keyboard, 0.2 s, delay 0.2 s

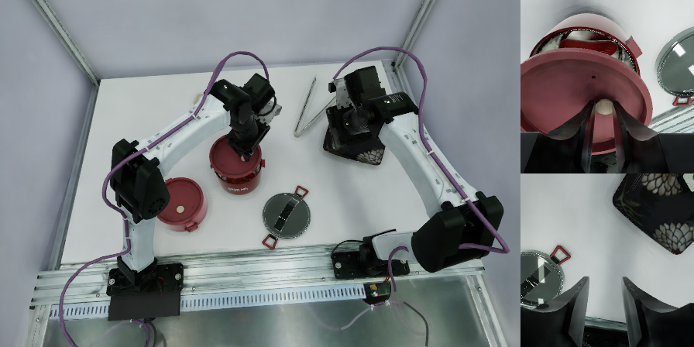R 202 686 452, -14 87 47, 96 0 29, 37. L -52 734 442, 15 97 19, 80 -1 -60, 20. Camera 888, -2 89 46, 100 2 0

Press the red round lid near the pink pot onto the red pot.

R> x1 L> d2 w4 k1 x20
